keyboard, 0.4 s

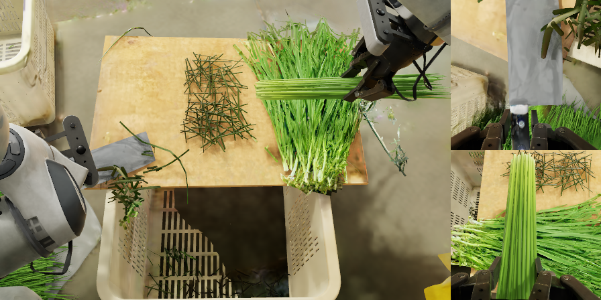R 248 699 509, -42 91 -1, -2 1 100, 45. L -323 799 375, -15 92 35, 35 39 -85, 29. Camera 863, 1 88 47, 100 -2 0

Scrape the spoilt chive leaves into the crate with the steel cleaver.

R> x40 L> d8 f2 s11 k2 q1 l1 x29
